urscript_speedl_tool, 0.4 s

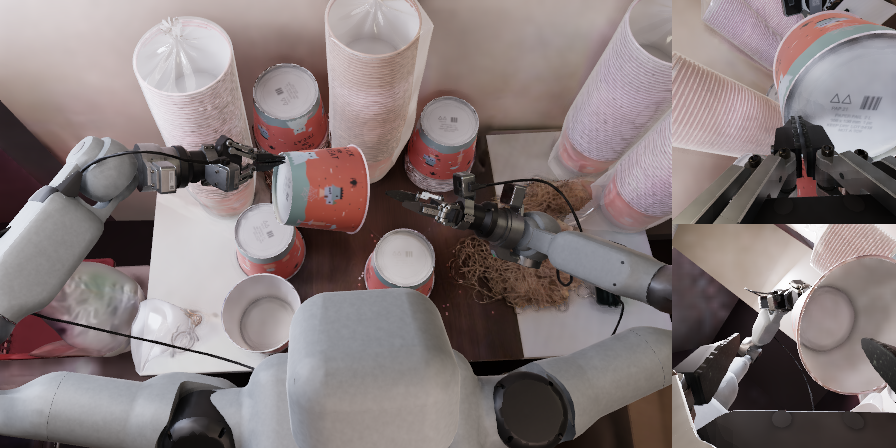R 88 957 428, -94 -32 10, -21 79 57, 100. L -111 926 489, 84 46 31, -10 67 -74, 3. Camera 1333, -1 93 37, 100 1 0

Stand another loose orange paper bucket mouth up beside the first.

speedl(in_tool([-0.012, 0.001, 0.038, 0.01, 0.05, 0.02]), a=5) # right
rq_move(102) # right
speedl(in_tool([0.000, 0.000, 0.000, 0.00, 0.00, 0.00]), a=5) # left
rq_move(255) # left
